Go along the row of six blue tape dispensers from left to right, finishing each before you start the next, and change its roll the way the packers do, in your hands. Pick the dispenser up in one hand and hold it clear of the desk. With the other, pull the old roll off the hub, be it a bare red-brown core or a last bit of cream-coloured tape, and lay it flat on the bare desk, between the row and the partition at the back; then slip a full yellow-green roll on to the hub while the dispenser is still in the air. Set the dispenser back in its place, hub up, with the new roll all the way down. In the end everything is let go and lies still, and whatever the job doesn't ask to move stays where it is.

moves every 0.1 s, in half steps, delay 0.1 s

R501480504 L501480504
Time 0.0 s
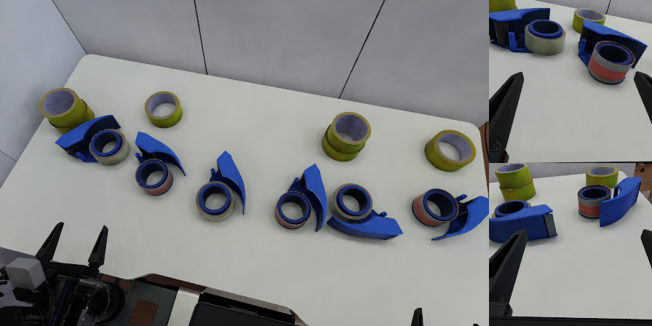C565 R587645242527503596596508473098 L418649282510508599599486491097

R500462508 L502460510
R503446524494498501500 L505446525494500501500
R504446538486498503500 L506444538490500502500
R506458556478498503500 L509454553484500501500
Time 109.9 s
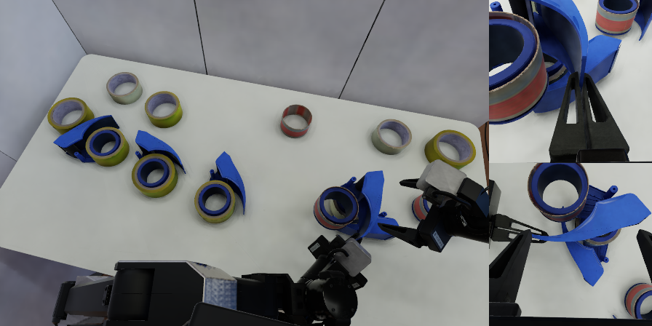C565 R561629288447575538557499582090 L557650278572528563566501425004

R477536507496482499500 L532494489500516498497
R477536507496482501500 L532496487502516498497
R479536506496484501500 L527498490502512498497
R486522503496492499500 L516494497499506496497
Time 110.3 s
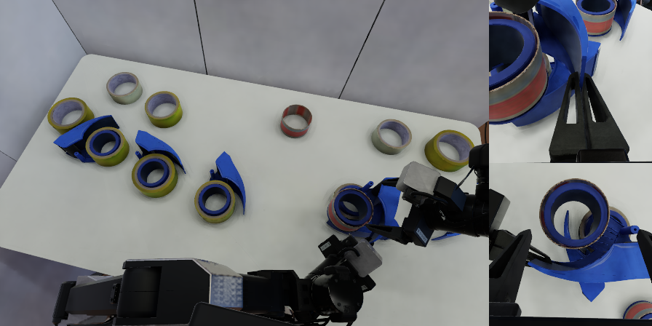C565 R558634289443576532548498588090 L562651276578528556558501419004

R488518500496494499500 L510492498
R488516500498492500500 L508490498502502498497
R488516502498490500500 L509492496502504498497
R488518502498492500500 L507492496
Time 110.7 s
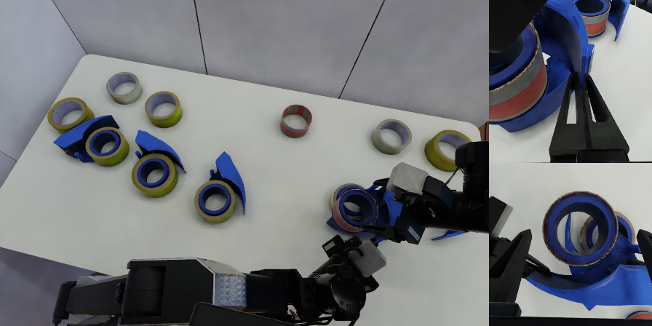C565 R556636290442576529543499590090 L564651275579528554556501417004

R488518502498492498500 L508492498500504498497
R488518500498492498500 L508490498
R492514500498494500500 L506490499
R494508499 L504492499
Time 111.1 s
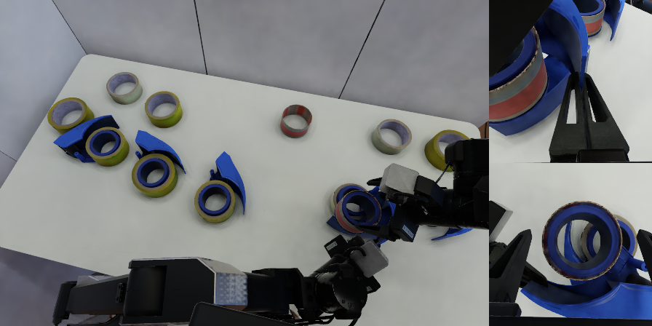C565 R555639290441576526540499592090 L564651275580528553555501417004

R496504499 L504492499
R498504498 L504492499
R498502498 L502490500
R498502498 L502492500
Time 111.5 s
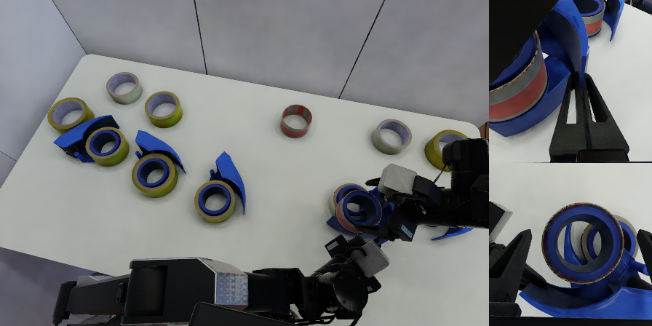C565 R555639290441576526540499592090 L565651275580528553555501416004

R498502498 L502494500
L502494498
L500496498
hold
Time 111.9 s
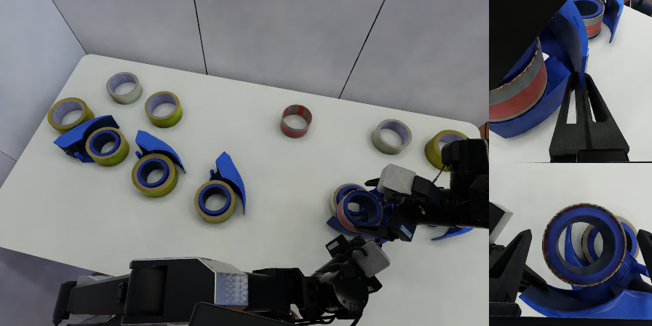C565 R555639290441576526539499592090 L565651275580528553555500416004

hold
hold
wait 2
R504506501
R509512502
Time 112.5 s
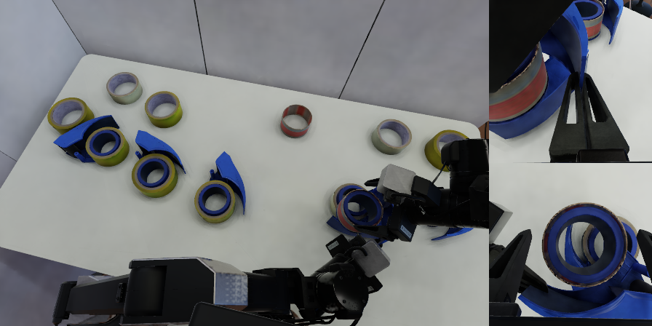C565 R555640290441576525539499592090 L565650275580527553555500416004

R511518502498502500500
R511522502
R509526502
R506528501
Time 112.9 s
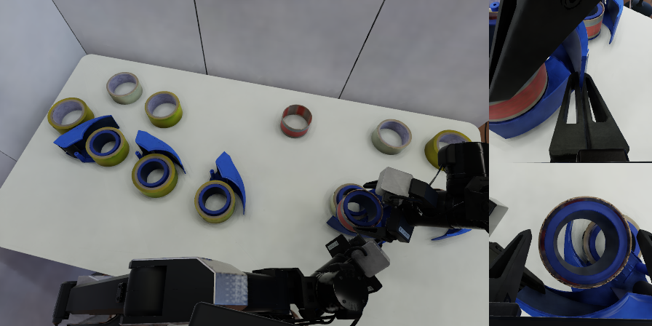C565 R555643290440576525538500592090 L565650275580527553555500416004

R502526500498500500500
R500522500
R500516500
R500510500
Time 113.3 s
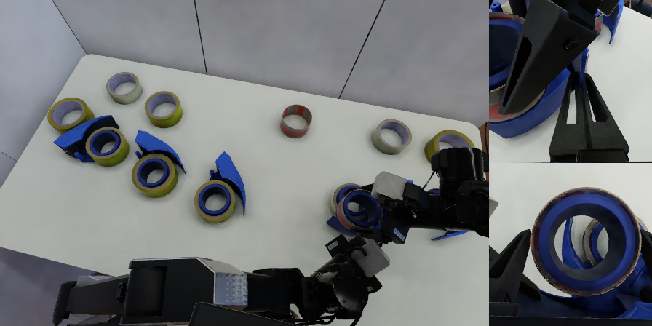C565 R555648290440577524538501592090 L565650275580527553555500416004

hold
hold
hold
hold
R502498502500500500460
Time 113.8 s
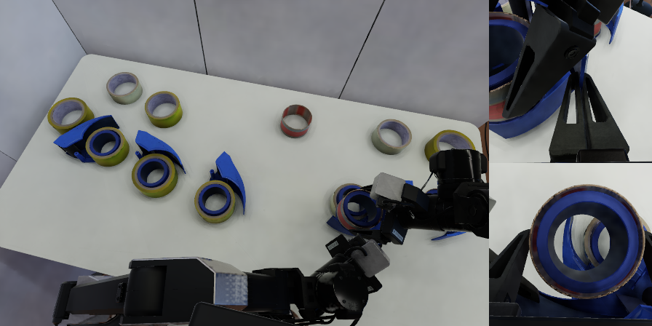C565 R555648290440576524538501592090 L565650275580527553555500416004

R502500500500500500460
R502500500500500500460
R500500500500500500460
R500498500500500500460
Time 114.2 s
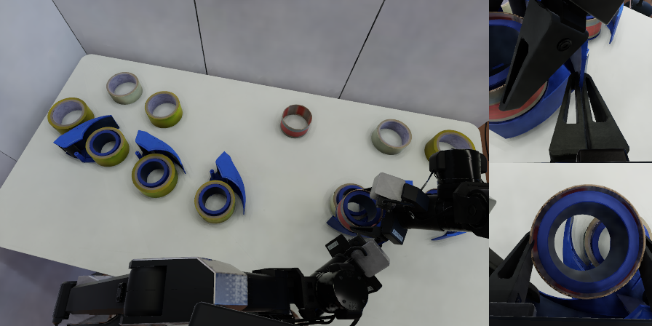C565 R555648290440576524538501592079 L565651275580527553555500416004

R502476502
R504456501502502500490
R505440503
R505432503
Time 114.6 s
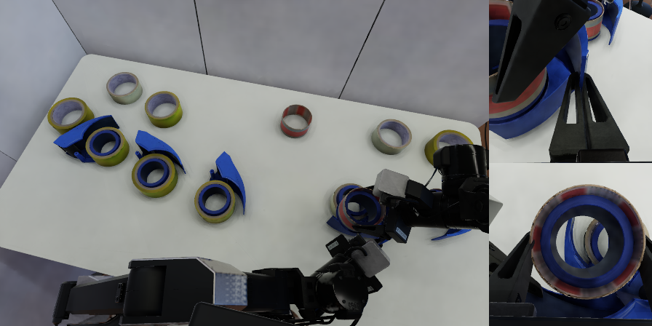C565 R556643290440577523538502592078 L565650275580527553555500416004

R502428508502502500490
R500432512502506500490
R504456540502518498490
R507476564502528498490
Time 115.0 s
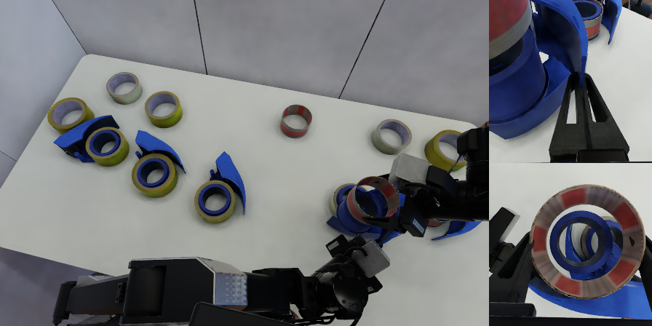C565 R556630293442576528545501589078 L565650275581527553555500416004

R510500576502528498490
R511516573502526500490
R510530569498526500490
R511536565498528498490
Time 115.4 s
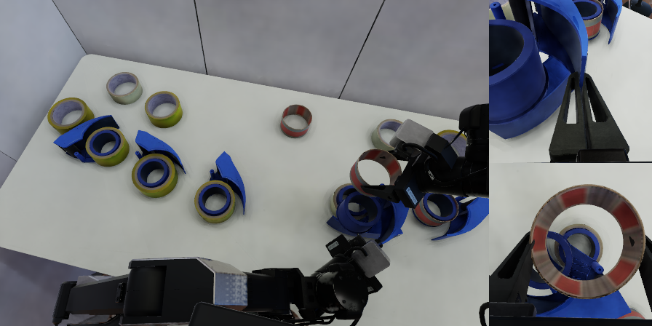C565 R559630307449576541563500578078 L565650275581527553555500416004

R509542563498528498490
R507544562498528498490
R506548560498528498490
R504550558498526498490
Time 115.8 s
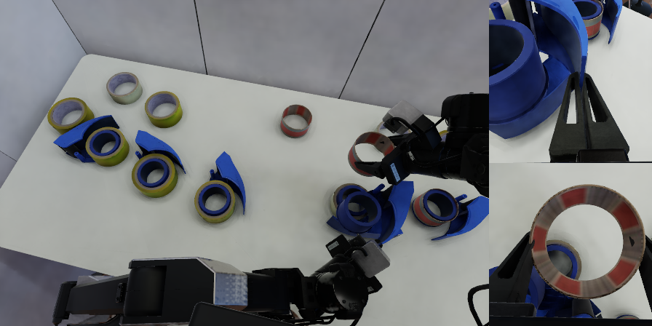C565 R562637320460576551578500562078 L565650275581527553555500416004

R504552556498526498490
R502552557498526500490
R502552557498526500490
R502552559500526500490
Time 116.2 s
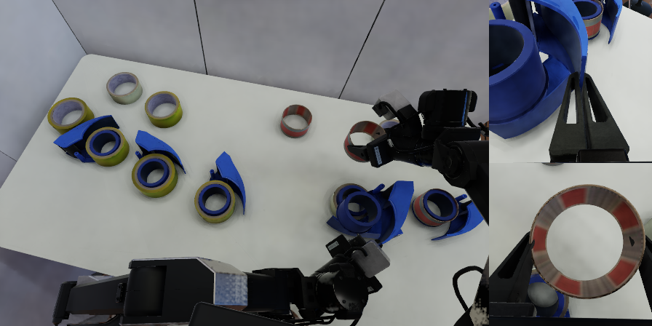C565 R564645331471576558589501545078 L565650275581527553555500416004

R502554559500526498490
R502556557500526498490
R502558557498526500490
R502558557498526500490
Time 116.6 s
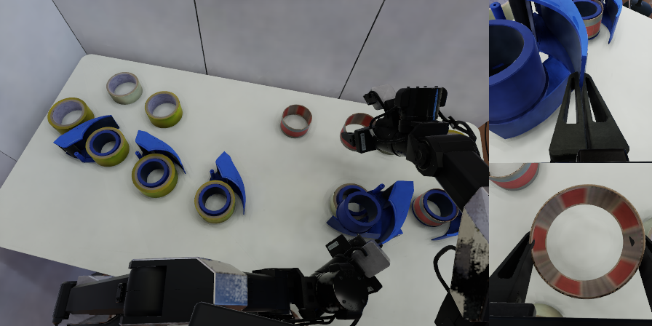C565 R566653342483576563597500525078 L565650275581527553555500416004

R502560551500526498490
R499562545498524498490
R495560527496516501490
R495554515498508500490
